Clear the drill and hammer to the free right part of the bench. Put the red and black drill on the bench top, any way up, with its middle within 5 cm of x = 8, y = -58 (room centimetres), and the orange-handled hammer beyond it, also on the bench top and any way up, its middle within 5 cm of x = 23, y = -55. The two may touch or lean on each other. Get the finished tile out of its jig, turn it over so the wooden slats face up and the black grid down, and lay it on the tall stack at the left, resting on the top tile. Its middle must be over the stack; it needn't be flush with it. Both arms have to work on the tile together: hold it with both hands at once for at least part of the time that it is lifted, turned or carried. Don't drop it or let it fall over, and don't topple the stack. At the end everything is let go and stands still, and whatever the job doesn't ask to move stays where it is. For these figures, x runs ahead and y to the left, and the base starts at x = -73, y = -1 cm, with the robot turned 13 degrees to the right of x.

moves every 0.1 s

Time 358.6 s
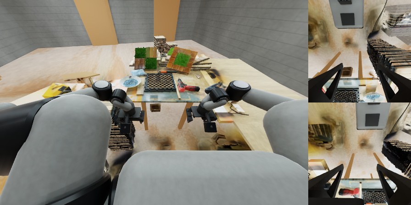C546 R560612321500600502400500500089e621545263 L471613320500600500400500502089e409541265

B505498503
R502500501 L497501501 B509496504
R502501501 L497501501 B513494505
B516492506
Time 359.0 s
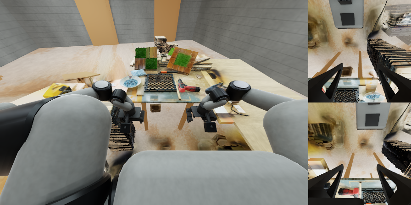C546 R560612321500600502400500500089e621545264 L471613320500600500400500502089e410541265

B517492507
B518492507
B518492506
B518491507
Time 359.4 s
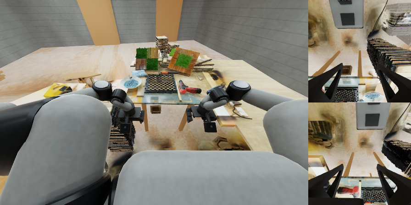C547 R560615318500600502400500501089e620548260 L470616318500600500400500503089e409544263

B518491507
B517491506
B517492506
B517492506
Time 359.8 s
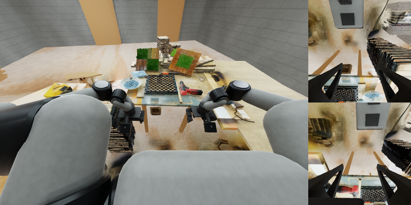C547 R559613320500600502400500500089e620546263 L470614319500600500400500502089e408543264

B517492507
B518492507
B518491507
B518491507
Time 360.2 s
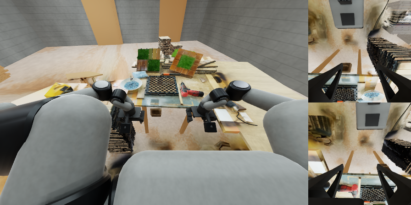C546 R561615322500600502400500498089e623548265 L472616319500600500400500500089e411544262

B518491506
B517492506
B517492506
B517492507
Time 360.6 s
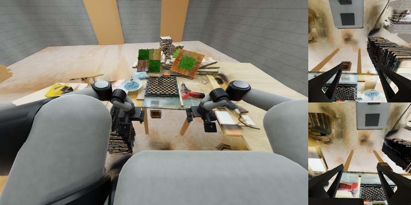C546 R560612322500600502400500499089e621545265 L470613320500600500400500501089e409542265

B517491507
B518491507
B518491507
B518492506
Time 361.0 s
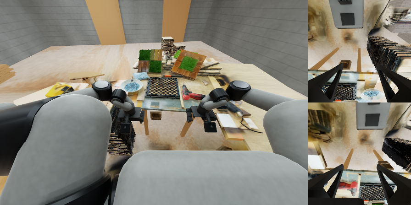C547 R559613317500600502400500499089e620546260 L469614315500600500400500501089e409543259

B518492506
B517492507
B517491507
B517491507
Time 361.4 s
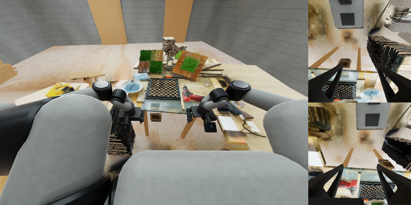C547 R562614320500600502400500500089e622547262 L472615319500600500400500502089e411544263

B517491506
B518492506
B518492506
B518492506
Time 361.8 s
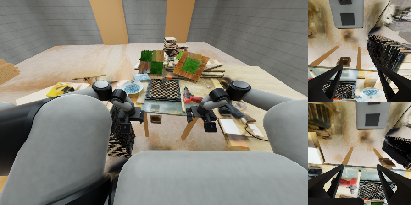C546 R560613322500600502400500500089e621546264 L471614320500600500400500502089e410543265

B517491507
B517491507
B517491507
B517492507
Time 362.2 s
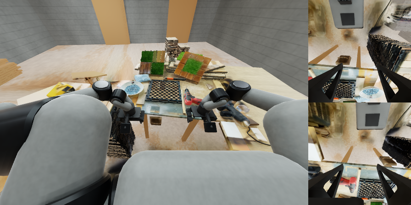C546 R561615319500600502400500501089e622548261 L472616318500600500400500503089e410544263

B518492506
B518492506
B518491507
B517491507
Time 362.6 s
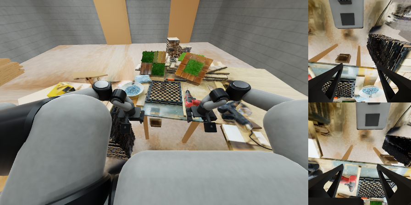C546 R561615322500600502400500499089e622548264 L471616320500600500400500501089e410545264

B517491507
B517492506
B517492506
B517492506
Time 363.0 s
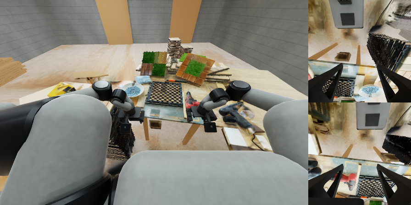C547 R560613322500600502400500498089e622546265 L471614319500600500400500500089e411542263

B517491507
B517491507
B518491507
B518491507
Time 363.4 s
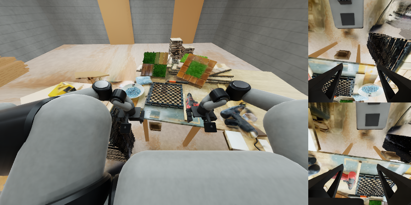C546 R556610320500600502400500498089e618543264 L467611318500600500400500500089e406540261

B518492506
B517492506
B517492507
B517491507
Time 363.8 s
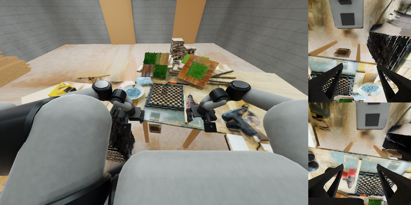C547 R561615320500600502400500499089e622548263 L472616318500600500400500501089e411545262

B517491507
B518491506
B518491506
B518492506
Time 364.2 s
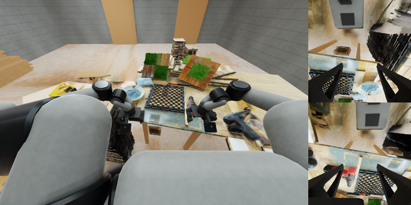C547 R561616317500600502400500500089e621549259 L471617315500600500400500502089e410545260

B517492506
B517492507
B517491507
B517491507
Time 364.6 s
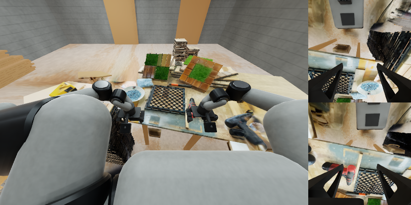C546 R560615320500600502400500500089e621548263 L471616319500600500400500502089e410544263

B517491507
B517491506
B517491506
B517492507
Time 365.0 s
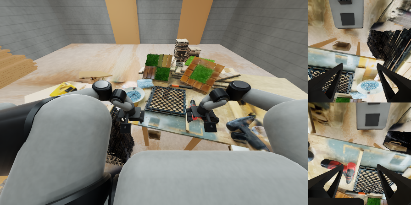C546 R561612320500600502400500501089e621545262 L472613320500600500400500503089e410541265

B518492507
B518492507
B518491507
B517491506
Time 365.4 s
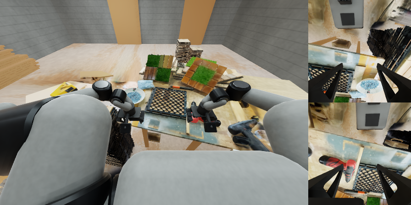C546 R561615321500600502400500500089e622548263 L472616319500600500400500502089e410544264

B517491506
B517491507
B517491507
B517491507
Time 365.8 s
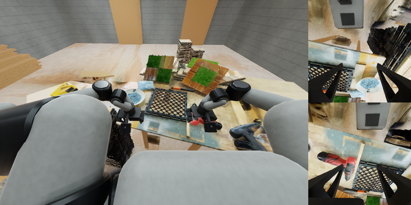C546 R557610318500600502400500500089e618543261 L467611317500600500400500502089e406540261

B517492506
B517492506
B517492506
B517491507
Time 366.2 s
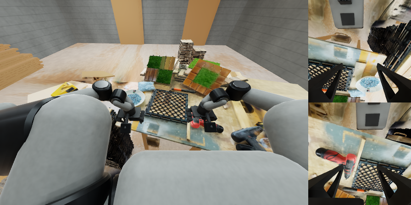C546 R558615318500600502400500499089e619548261 L469616316500600500400500501089e408544259

B517491507
B513493504
B509495503
B504497501
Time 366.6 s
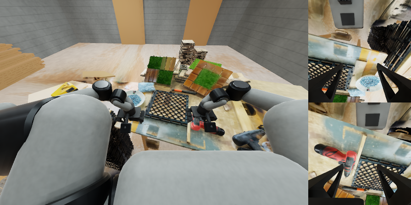C546 R561615320500600502400500500089e622548262 L472616318500600500400500502089e410544263

hold
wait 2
B504495504
B507491507
B510488509
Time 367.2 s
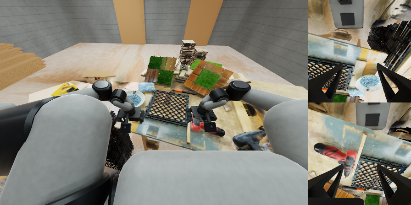C546 R561615320500600502400500500089e622548263 L472616319500600500400500501089e411544263

B512486510
B512485510
B512485510
B512484510
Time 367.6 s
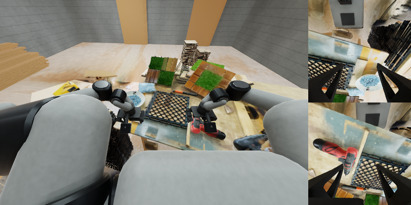C547 R560613321500600502400500499089e622547264 L471615318500600500400500501089e410543262

B512484510
B513485510
B513485511
B513485511
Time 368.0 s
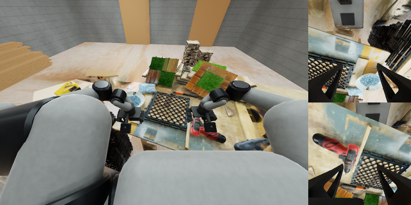C546 R562612321500600502400500501089e622545263 L472613321500600500400500503089e410542266

B512485510
B512485510
B512485510
B512485510
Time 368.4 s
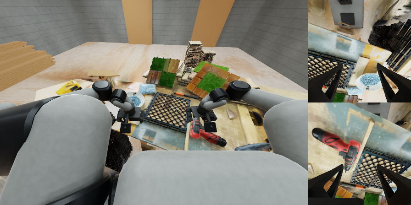C547 R559618319500600502400500501089e619551261 L470619318500600500400500503089e408548263

B512484510
B512484510
B512484511
B512485511
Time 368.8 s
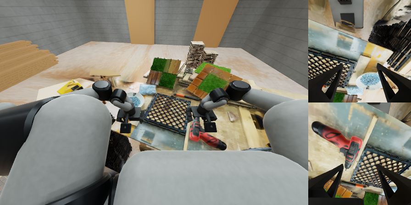C547 R555614320500600502400500500089e616547263 L466615319500600500400500501089e405544263

B512485510
B512485510
B512485510
B512485510
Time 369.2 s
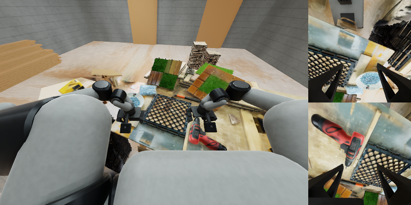C547 R565616319500600502400500498089e627549262 L476617316500600500400500500089e415545260

B512485510
B512485510
B512484511
B512484511
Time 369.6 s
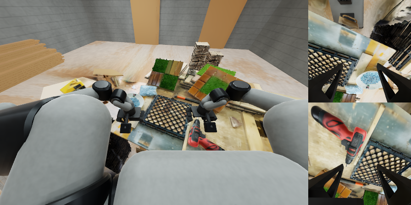C546 R560615322500600502400500499089e621548265 L471616320500600500400500501089e410545264

B512484510
B512485510
B512485510
B512485511
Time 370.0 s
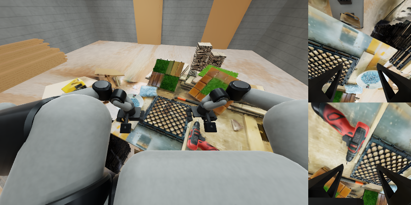C546 R562615321500600502400500499089e623548263 L472616318500600500400500501089e412544262

B512485510
B509488507
B506492504
B503496502
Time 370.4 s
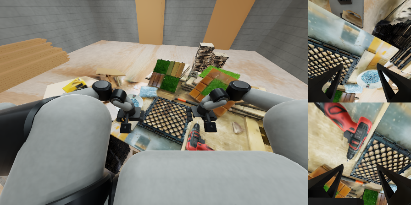C546 R560615320500600502400500500089e620548262 L470616318500600500400500502089e409545263

hold
hold
hold
R501502499500503500500
R503504499500505500500
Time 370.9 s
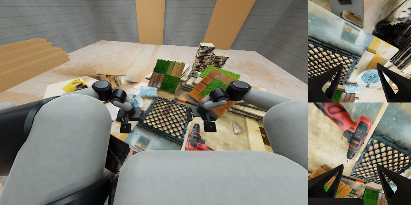C546 R560616320500600502400500502089e620548261 L470616318500600500400500502089e409545263

R505508498500508500500
R506509497500511500500
R506510496499510500500e502484496
R505506498500506500500e500486498
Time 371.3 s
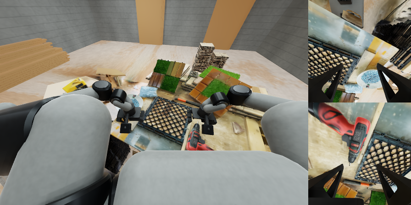C546 R561620318500600500401500515089e621545260 L470616318500600500400500502089e409545263

R505504500501506500500
R506504503501508500500
R504506498500507500500
R503506497500507500500
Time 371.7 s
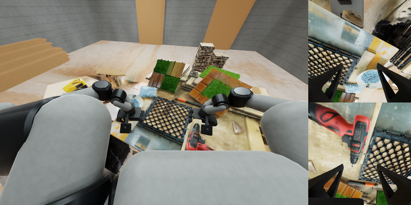C546 R563621319500600502403500524089e621542259 L470616318500600500400500502089e409545263

R503506497500506500500
R503505498499504500500
R502505497499504500500e498490501
R502505497499505501500e498489501
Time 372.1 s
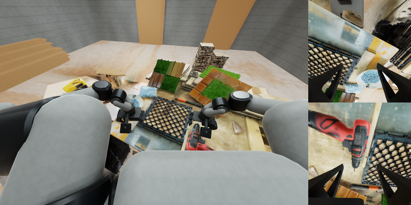C546 R563624315500600498405500530089e621540258 L470616318500600500400500502089e409545263

R503499505502505500500
R504499508503505500500
R504503501501505500500
R504504499500505500500
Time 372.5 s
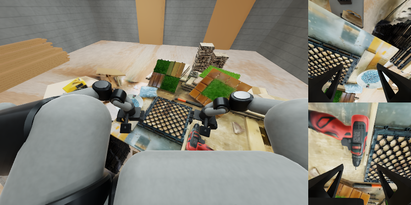C546 R565624318500600501407499537089e621538258 L470616318500600500400500502089e409545263

R503505498500505500500
R501504498500504500500
R501504497499503500500
R502505497499504500500e497492501
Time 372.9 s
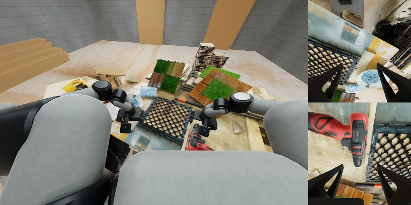C546 R565626316500600500409500542089e621538258 L470616318500600500400500502089e409545263

R502506497499505500500e497491501
R502497507503502500500
R500493511504501500500
R500499502
